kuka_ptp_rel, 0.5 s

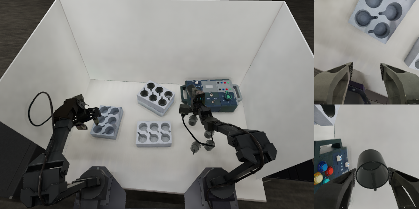R joints 9 2 50 0 -38 -90, 450 -212 247, 95 17 -25, 25 1 97, 49. L joints 8 -17 33 -1 72 -16, 263 323 242, 1 -1 -100, 39 -92 1, 46. Camera -104 -24 1030, 53 2 -85, 0 -100 -2

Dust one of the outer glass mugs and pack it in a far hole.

R: PTP_REL {A1 0.27, A2 5.68, A3 0.10, A4 -0.32, A5 -45.39, A6 22.28}
R: GRIP(36.2)
L: GRIP(46.1)
